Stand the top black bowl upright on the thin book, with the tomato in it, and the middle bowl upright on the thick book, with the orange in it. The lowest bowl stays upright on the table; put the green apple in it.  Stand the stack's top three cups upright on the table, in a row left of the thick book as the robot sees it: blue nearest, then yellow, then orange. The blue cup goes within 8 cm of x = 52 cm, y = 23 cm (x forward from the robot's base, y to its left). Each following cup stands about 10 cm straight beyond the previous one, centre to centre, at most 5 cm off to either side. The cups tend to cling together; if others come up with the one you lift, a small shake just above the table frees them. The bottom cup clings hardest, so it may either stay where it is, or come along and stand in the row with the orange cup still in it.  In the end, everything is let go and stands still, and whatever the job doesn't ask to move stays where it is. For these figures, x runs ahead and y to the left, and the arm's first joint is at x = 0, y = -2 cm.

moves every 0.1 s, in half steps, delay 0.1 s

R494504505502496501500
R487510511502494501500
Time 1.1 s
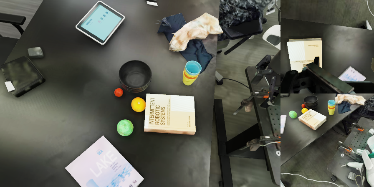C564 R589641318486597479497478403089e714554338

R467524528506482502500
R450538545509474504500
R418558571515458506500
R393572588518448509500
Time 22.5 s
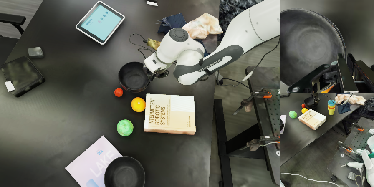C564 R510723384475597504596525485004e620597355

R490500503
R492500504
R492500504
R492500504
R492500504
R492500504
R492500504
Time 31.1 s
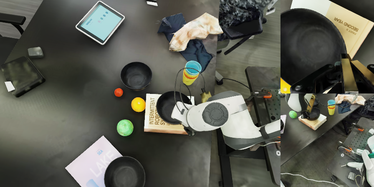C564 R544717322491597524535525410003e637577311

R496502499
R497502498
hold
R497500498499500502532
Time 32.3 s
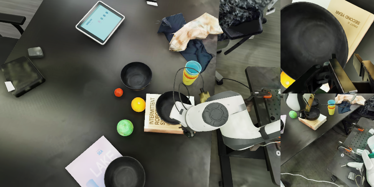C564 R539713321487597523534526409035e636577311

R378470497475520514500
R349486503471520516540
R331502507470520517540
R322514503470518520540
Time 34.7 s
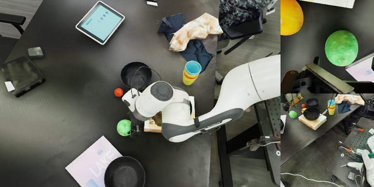C564 R483720321464593499507502400090e613613323

R478562496
R474570495
R468574496
R471560496
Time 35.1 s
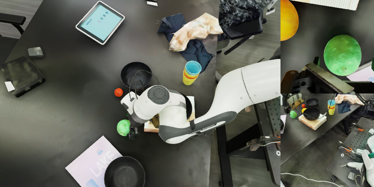C564 R482729320465594499508502400090e611621324

R472548497
R477530498
R481518499
R486508499
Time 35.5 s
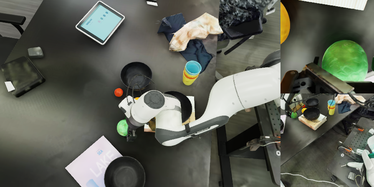C564 R479736320465594499508501400090e610631324

R490502500
R494500501498500496460
R497498500498500496460
R499498502498502496460
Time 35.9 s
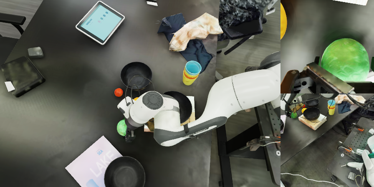C564 R478736320465594498508501400078e610634325

R500500503498502496460
R502502504498502496460
R502502504498500496460
R502502504498500496460
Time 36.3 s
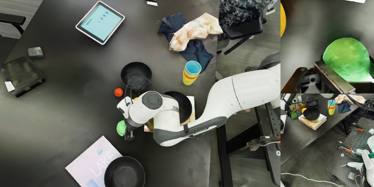C564 R477736319465594498508501400070e610634325

R502502504
R502502504
R502502504
R502502504
R502484504
R502466504
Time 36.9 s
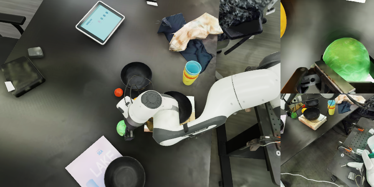C564 R477735320466594498507500400070e610634325

R505428514
R509394524
R525386573
R545394620502496494490
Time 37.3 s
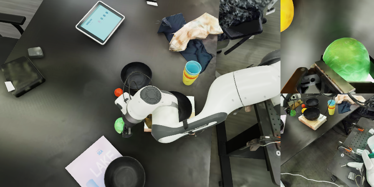C564 R474726323463593498506500400070e610629328

R565424662502496491490
R574450679499494492490
R580466678498494493490
R578472671496494495490
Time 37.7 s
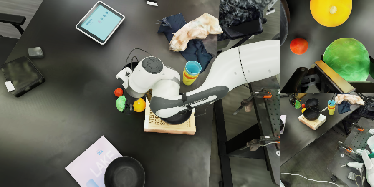C564 R479717352466594499507501400070e611617338

R572474665498492496490
R566474660498492499490
R559512635498492499490
R551548612497494498490
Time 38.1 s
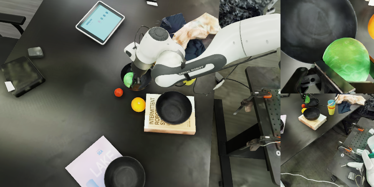C564 R487716381467594498508501400070e613613351

R538578560497494498490
R520594520
R503580492
R489560484501496506490
